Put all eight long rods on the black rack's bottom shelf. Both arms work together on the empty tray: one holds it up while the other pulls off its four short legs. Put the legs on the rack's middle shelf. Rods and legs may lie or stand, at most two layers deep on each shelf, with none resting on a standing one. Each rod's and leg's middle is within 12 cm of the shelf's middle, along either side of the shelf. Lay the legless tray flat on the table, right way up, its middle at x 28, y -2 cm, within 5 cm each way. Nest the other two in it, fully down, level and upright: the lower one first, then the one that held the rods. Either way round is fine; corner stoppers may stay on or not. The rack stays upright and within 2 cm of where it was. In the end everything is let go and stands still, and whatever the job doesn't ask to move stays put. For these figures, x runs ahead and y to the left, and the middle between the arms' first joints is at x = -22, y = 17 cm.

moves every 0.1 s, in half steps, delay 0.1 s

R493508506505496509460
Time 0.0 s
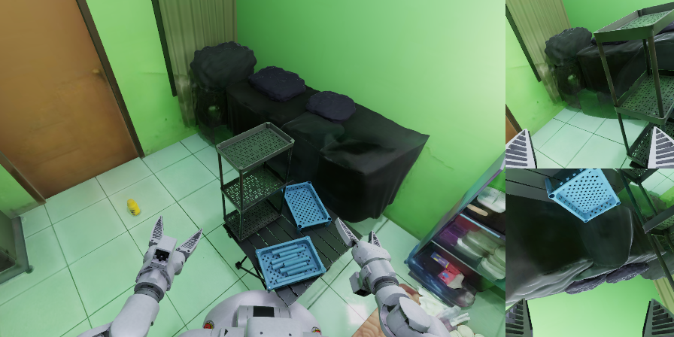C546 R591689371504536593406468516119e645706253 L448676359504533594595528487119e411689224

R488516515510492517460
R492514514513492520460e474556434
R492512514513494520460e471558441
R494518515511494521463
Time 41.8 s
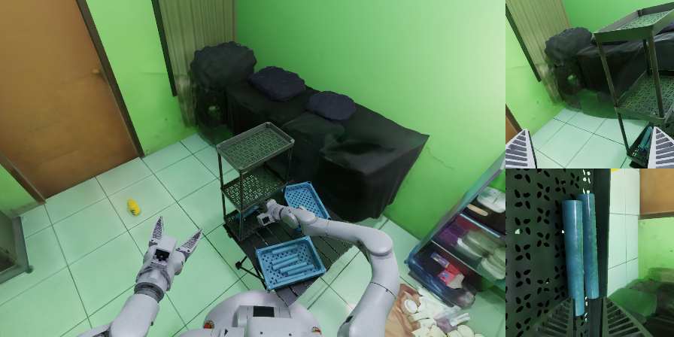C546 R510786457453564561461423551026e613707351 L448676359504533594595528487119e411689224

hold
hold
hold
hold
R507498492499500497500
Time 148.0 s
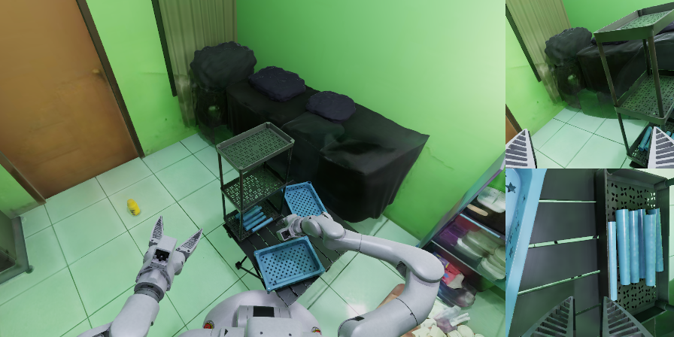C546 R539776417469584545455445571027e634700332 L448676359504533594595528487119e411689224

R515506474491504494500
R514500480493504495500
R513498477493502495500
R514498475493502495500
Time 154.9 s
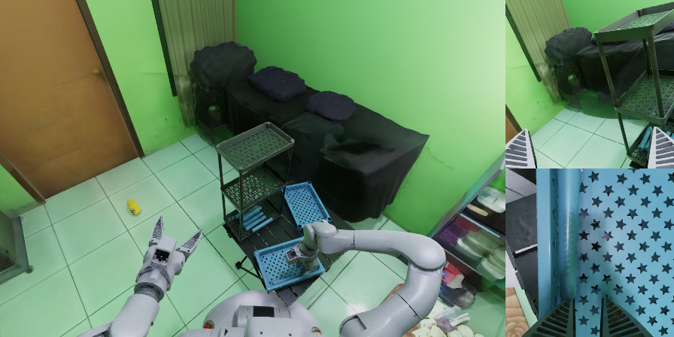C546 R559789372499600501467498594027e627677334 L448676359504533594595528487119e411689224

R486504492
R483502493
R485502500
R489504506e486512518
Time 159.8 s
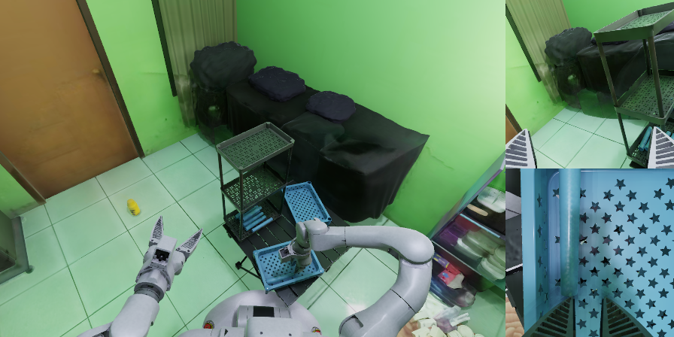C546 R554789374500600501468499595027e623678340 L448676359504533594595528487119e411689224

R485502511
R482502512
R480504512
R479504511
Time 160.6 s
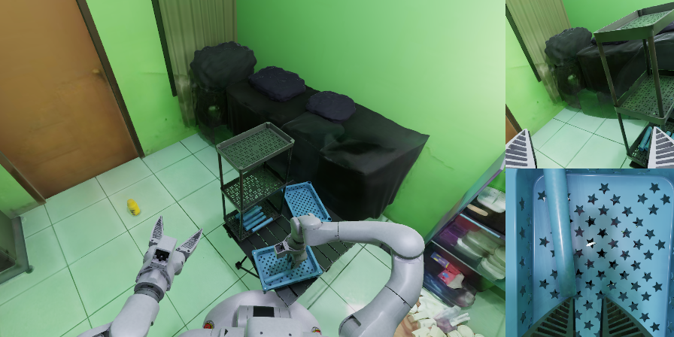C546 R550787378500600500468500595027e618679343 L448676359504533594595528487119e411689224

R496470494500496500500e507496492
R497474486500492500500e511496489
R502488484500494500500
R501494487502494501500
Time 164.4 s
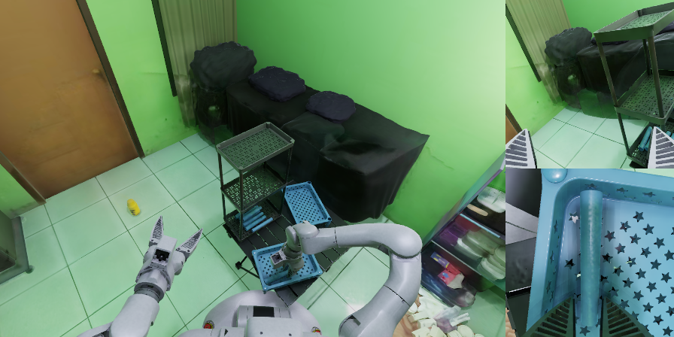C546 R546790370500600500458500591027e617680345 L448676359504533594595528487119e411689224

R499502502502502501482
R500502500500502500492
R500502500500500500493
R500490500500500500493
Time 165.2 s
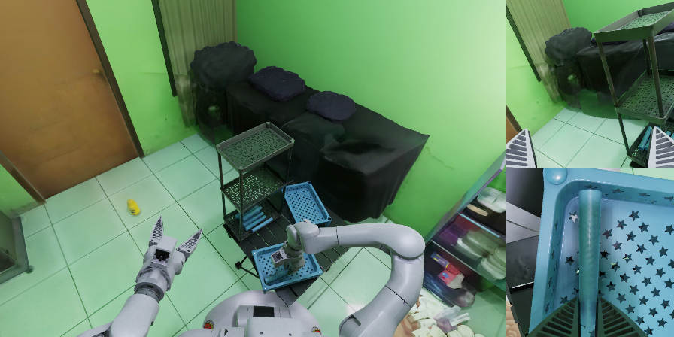C546 R546787370501600501458500591016e618678344 L448676359504533594595528487119e411689224

R497468501
R497468501
R496466500
R495466502
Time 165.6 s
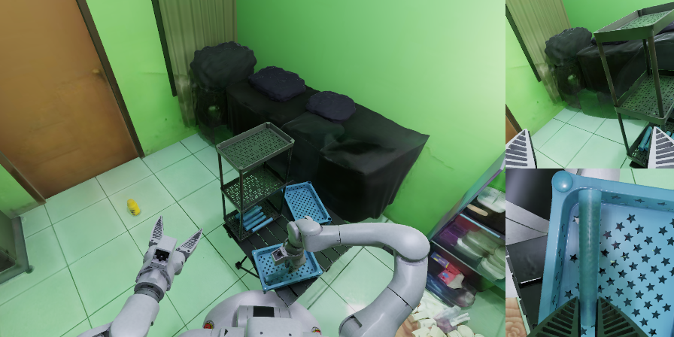C546 R547780370501600500458500591016e618675342 L448676359504533594595528487119e411689224

R497466503
R497476503
R497488503
R497496501
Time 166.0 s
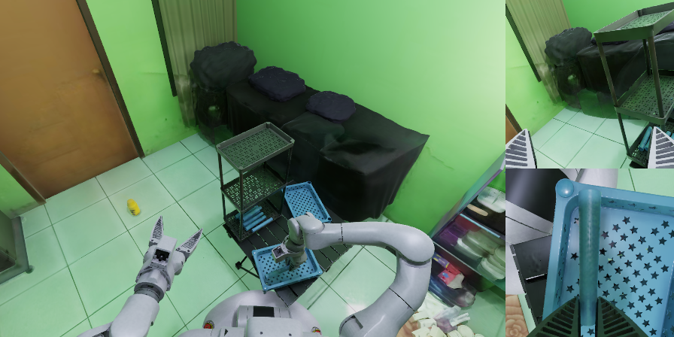C546 R546776370501600501458500591016e618673341 L448676359504533594595528487119e411689224

hold
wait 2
R493500512503500503490
R490500524507498505490
R488500530510496506490
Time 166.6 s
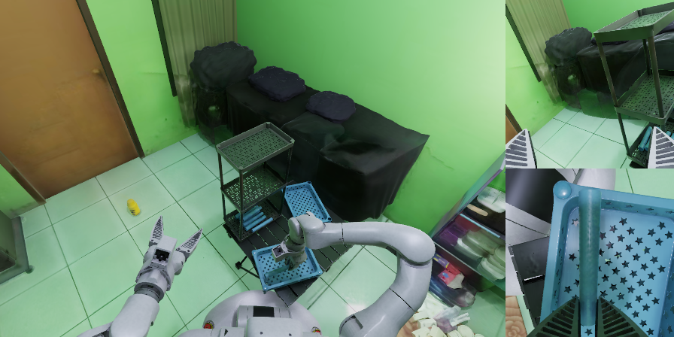C546 R546776371499600502458498591016e619673341 L448676359504533594595528487119e411689224

R490502531510496506490
R492504527509496506490
R492506527509496506490
R492508527509496506490
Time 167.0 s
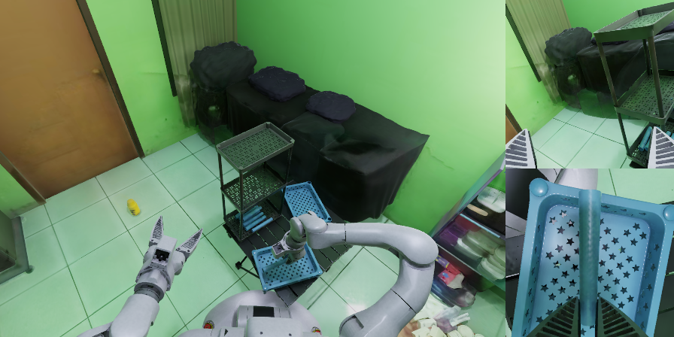C546 R543775378495599509456489589016e621674339 L448676359504533594595528487119e411689224

R492508525509496506490
R492508525509496506490
R493508523507496505490
R493508523507496505490
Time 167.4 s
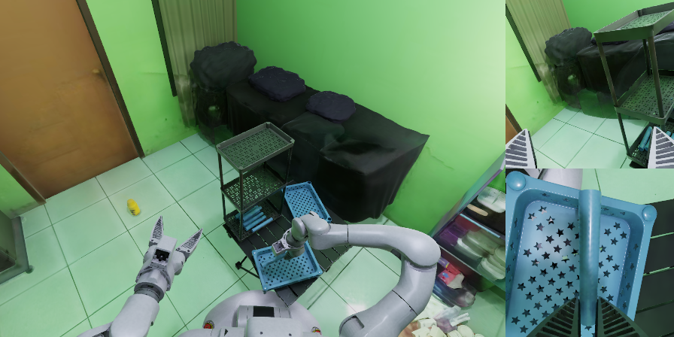C546 R541775383490598515454482587016e623676338 L448676359504533594595528487119e411689224

R492508525509498506490
R493508528509498506490e511526500
R492508525509496506490e511528500
R490508524509496506490
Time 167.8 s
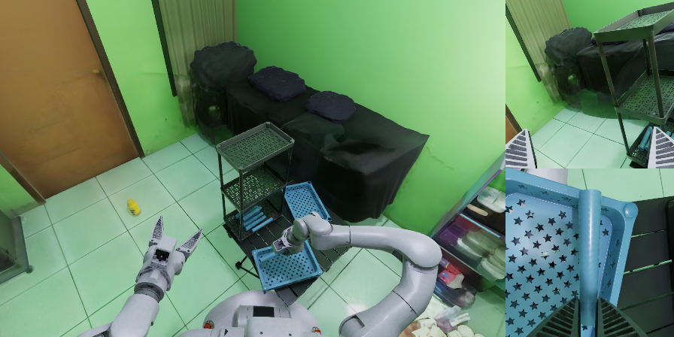C546 R539775390486596522453474584016e625679338 L448676359504533594595528487119e411689224

R488506525509496506490
R490506524509496506490
R493508523507496505490
R493508523507496505490
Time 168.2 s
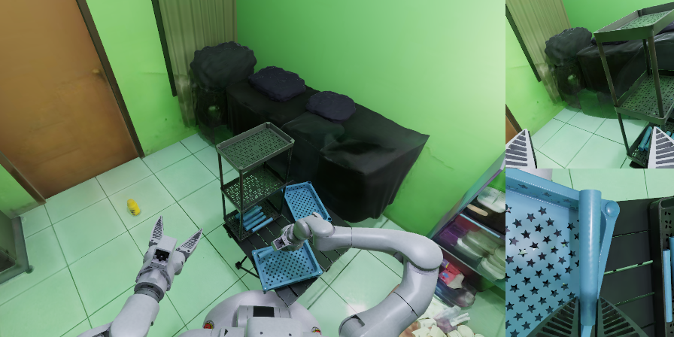C546 R537775395481594528452466581016e627682337 L448676359504533594595528487119e411689224

R492508527509496506490
R492508527509496506490
R492508527509496506490e509530499
R492508527509498506490e509530499
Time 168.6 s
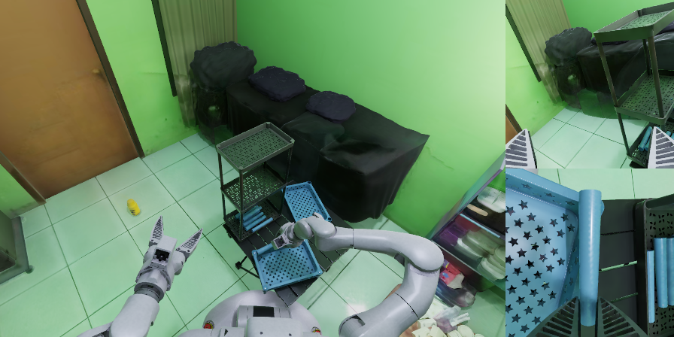C546 R535774402477591534451459577016e628684336 L448676359504533594595528487119e411689224

R492510520507498505490
R489508522509496506490
R490506526509496506490
R492510525509496506490
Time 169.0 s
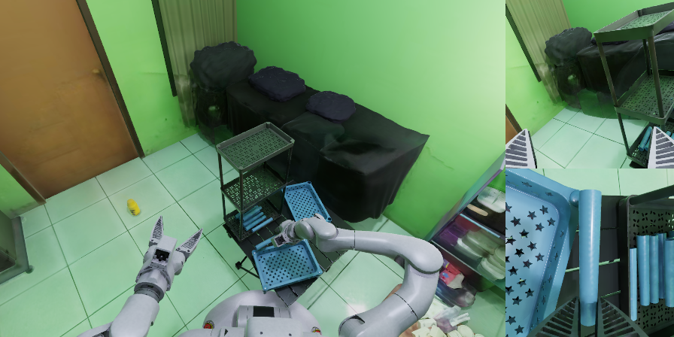C546 R533775407472588539451452573016e630688335 L448676359504533594595528487119e411689224

R492508527509496506490
R492510525509496506490
R492508527509496506490
R493510523507498505490
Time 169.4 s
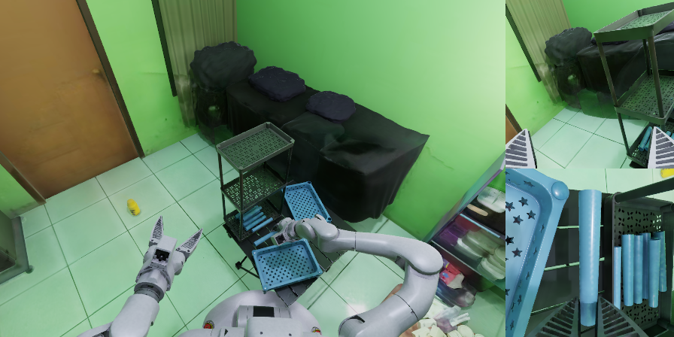C546 R531774413467584544451445568016e631691335 L448676359504533594595528487119e411689224

R493510523505498504490e503528503
R492512525505498504490e500530504
R492516525503498503490
R490512524506498502490
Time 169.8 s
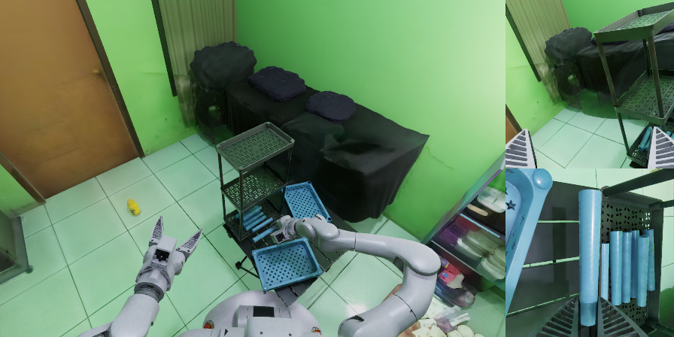C546 R530775417465581546452442566016e631694335 L448676359504533594595528487119e411689224

R487506527507498503490
R486508525505496504490
R489510523
R488512525
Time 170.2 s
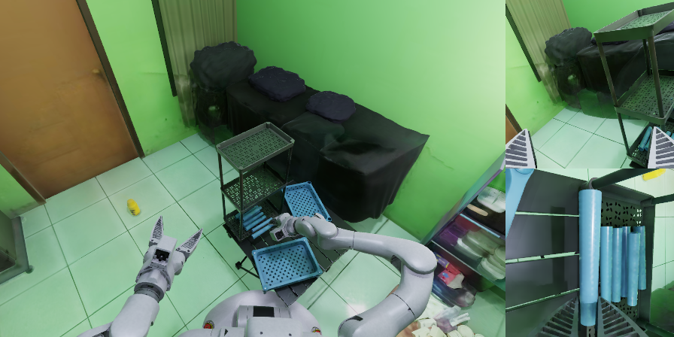C546 R528776423462579549452438563016e630696336 L448676359504533594595528487119e411689224

R485512526
R484512524502500501490e486520518
R485512522e487522516
R491522522
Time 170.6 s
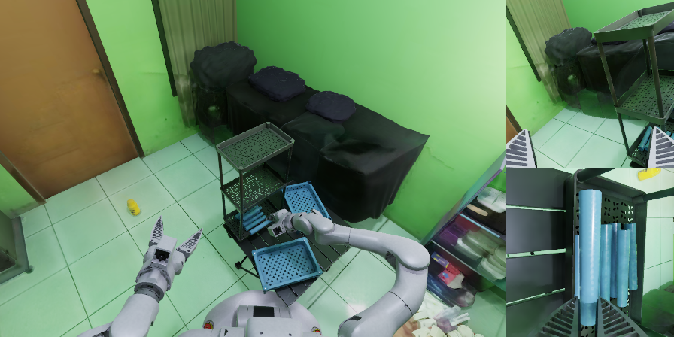C546 R525777429461578550453437562016e627698340 L448676359504533594595528487119e411689224

R490518524
R484514524
R484514524
R484514524
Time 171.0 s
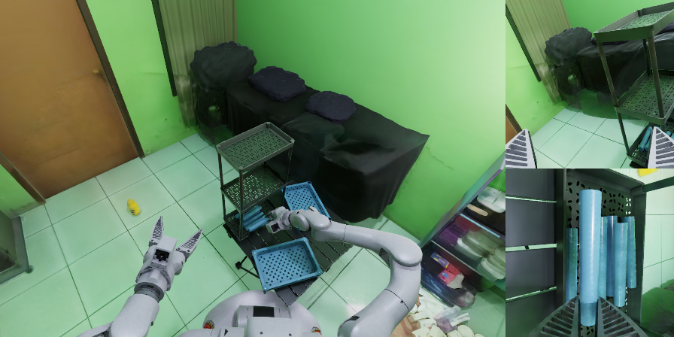C546 R523779434462578550453437562016e624700343 L448676359504533594595528487119e411689224

R485514522
R486514520
R486516518
R489516517e487522510
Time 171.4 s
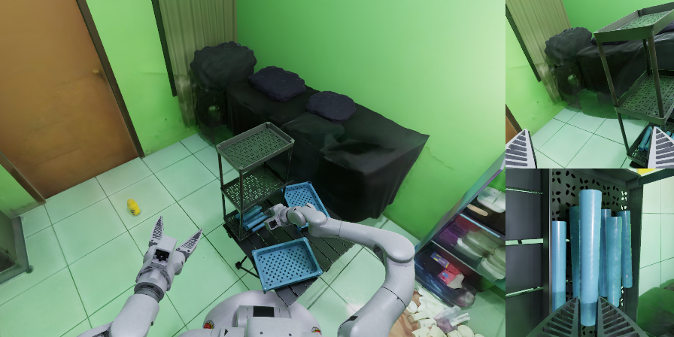C546 R522780439462578550453437562016e621701346 L448676359504533594595528487119e411689224

R491516512e491522507
R498524506
R498522506
R496518509
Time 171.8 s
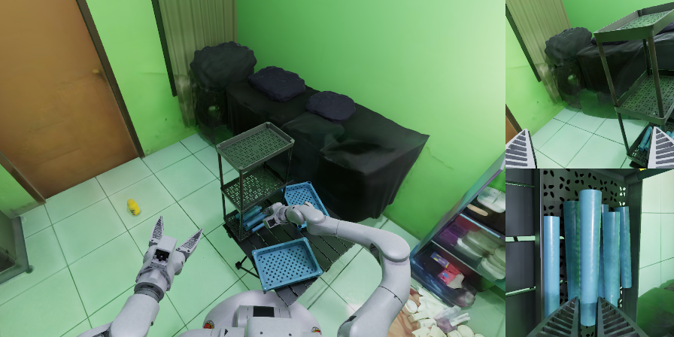C546 R521782441462578550453437562016e620704347 L448676359504533594595528487119e411689224

R496516509
R497516507
R498516506
R497512503
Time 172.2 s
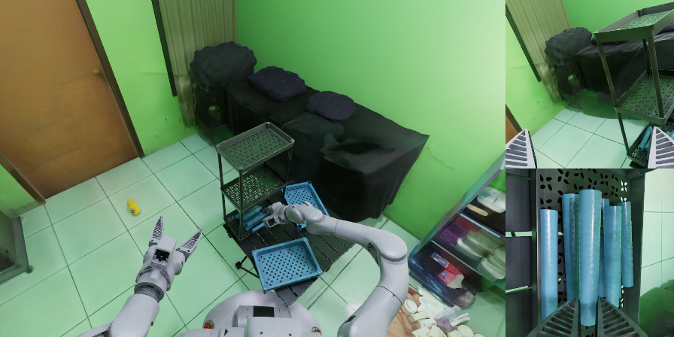C546 R521784444462578550453437562016e619705348 L448676359504533594595528487119e411689224

R498510499500498500514
R499508497500498500513
R499508497501500498511
R500508500
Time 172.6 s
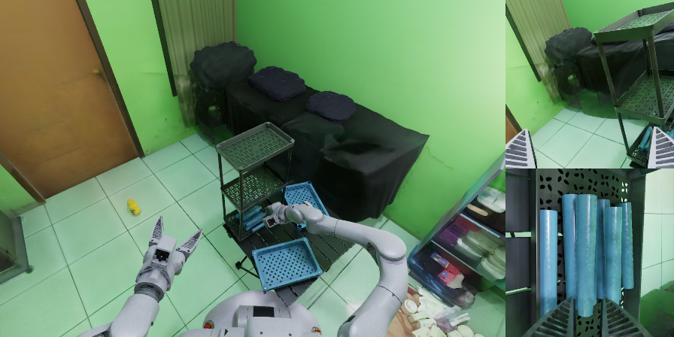C546 R520785444461578549453437562027e618705348 L448676359504533594595528487119e411689224

R503496497
R506484496
R508474497
R504480500
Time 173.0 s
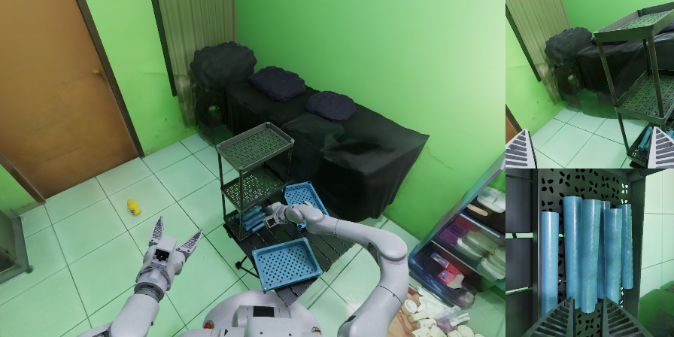C546 R521782443462578549452438562027e619704348 L448676359504533594595528487119e411689224

R502492501e503508497
Re503510499
R505510498
R504508500
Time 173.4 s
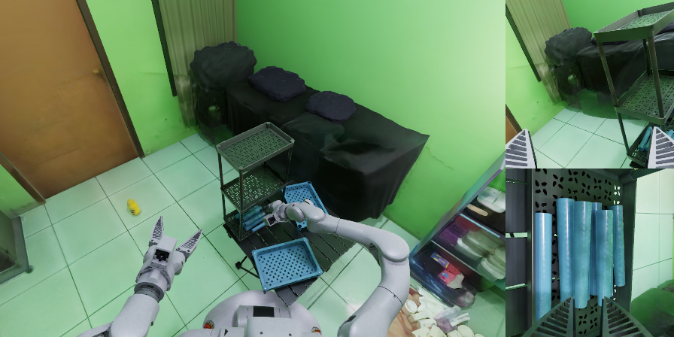C546 R521780443462578550452437561027e619704347 L448676359504533594595528487119e411689224

R503508499
R503508499
R503508499
R503508499
R503508499
R503508499
R503506499
R503504499
hold
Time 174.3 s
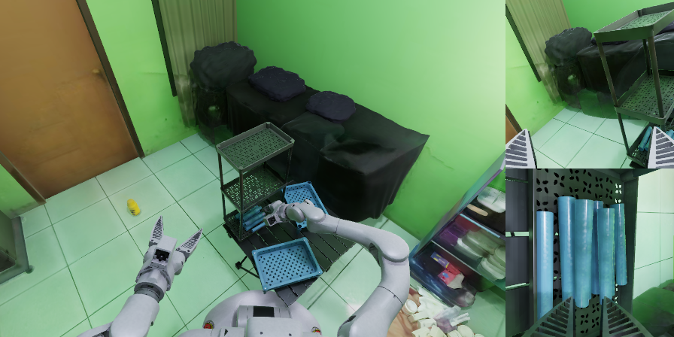C546 R521780443462578550452437562027e619704347 L448676359504533594595528487119e411689224

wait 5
R506498490 L509506506503504499460
R512492481498500499500 L520512510503510499460
R515486478 L525510512504512500460
R516480481 L526510510505512498466e492528503
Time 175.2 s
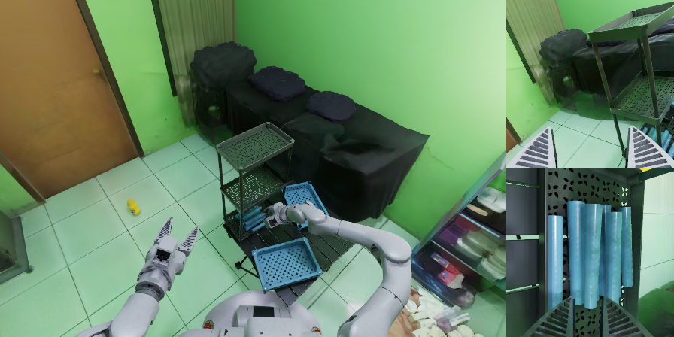C546 R523780439462579549452438562027e621704346 L451679361509533594595527482067e409692225

R516482481498500499500 L526508510507512498474e496530499
R516482482 L522508511507512498494
R513480479 L522508511505512498500
R513482477498500499500 L524508510504512500500
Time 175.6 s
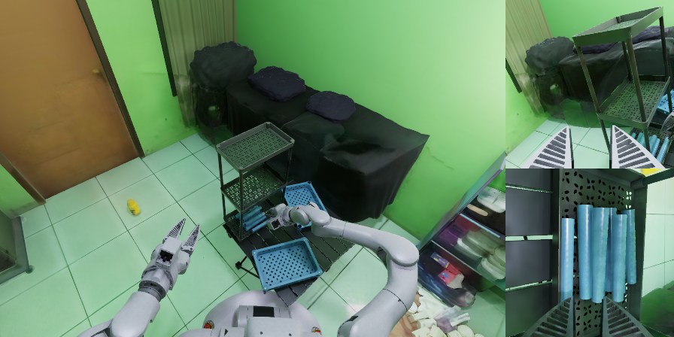C546 R525778435463579548451439563027e624702343 L456681363517530594593525475040e406698228

R515482478 L526508510506512500500
R514482480498500499500e514502486 L526510510507512498500e493532508
R514482480e514504486 L524506510507512498500e496530505
R516484482497504501500 L522508511505512498500
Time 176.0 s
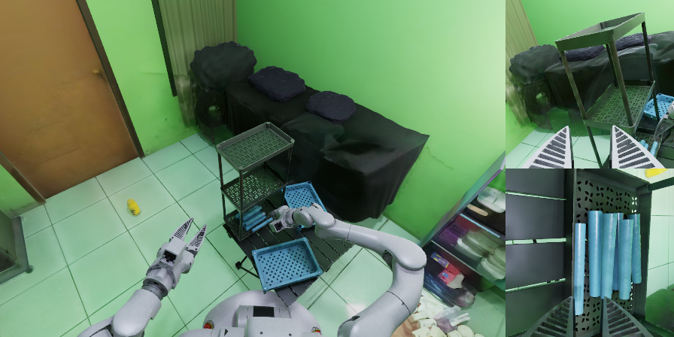C546 R528776430463581547450441564027e628702340 L461684365526527593591525467040e404704231

R519484484497506501500 L522508511505512498500
R518476488499506504500 L524506510507512498500
R520476493499512508514 L524506510506512500500
R523478501497516512514 L525506512506512500500e496526509
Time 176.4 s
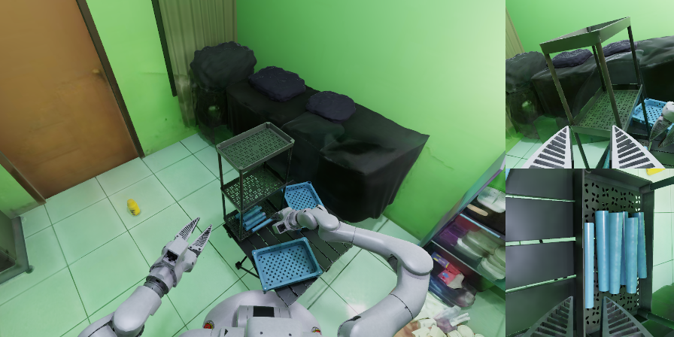C546 R533774426464581546455442568033e631702336 L465687368534524591589525461040e402710234

R526478506497518512508 L523506511507512498500e499526508
R526482510497520514500 L522508511505510498500
R525486514496522516500 L522506511505510498500
R525490514494522515500e510522487 L524508510505512498500
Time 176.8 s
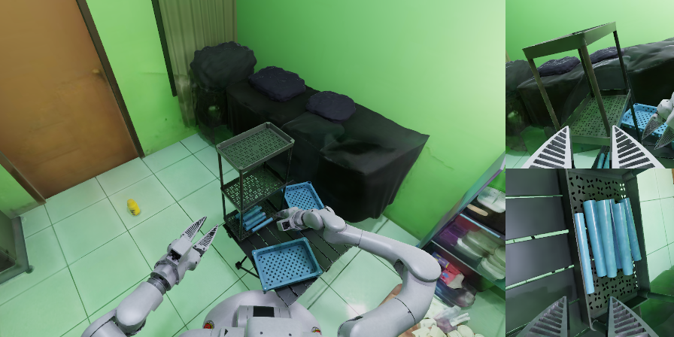C546 R538771428464579549470440575040e633703333 L470690370541522588585525454040e401716236

R525490514494522515500e509522488 L522508509507512498500
R526502510494522515500 L522506511507510498500
R525496514496522516500 L522506511507510498500
R524492516496524516500 L522508511505512498500
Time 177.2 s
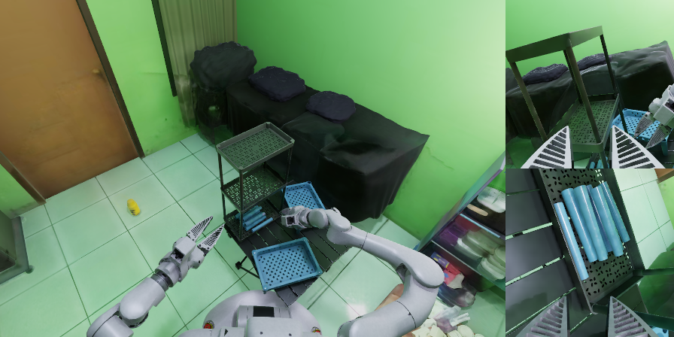C546 R542770430463577552486441579040e635706331 L474693372548519586582525449040e400720239

R526492517494524515500 L522508509505512498500
R526494517494522515500 L522506509507512498500
R527492519496522516500 L522506511507512498500
R528492517496524516500 L522506511505510498500
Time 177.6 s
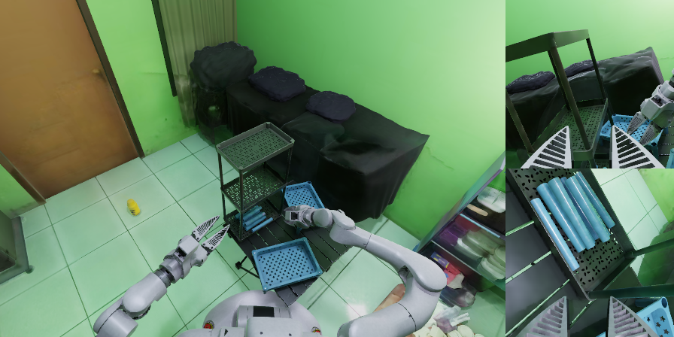C546 R547769433463575555507444582040e636708329 L479696375556515581577526442040e400726243

R528492517496524516500 L522508509505510498500
R529492518494524515500 L524510510505512498500e499530525
R529492518494524515500 L522508511505512498500e499530525
R529492520496522516500e501518496 L522504511507512498500
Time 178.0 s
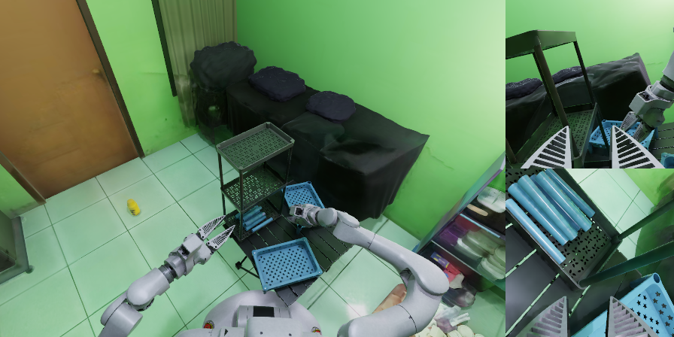C546 R552768436465574558527449582040e637709327 L484699377563513576572526436040e399731247

R527494519496522516500e501520496 L522506511507510498500
R529506514492524514500 L522506511505510498500
R528500515494524515500 L522508509505512498500
R528494517497522514500 L510502506504508500500
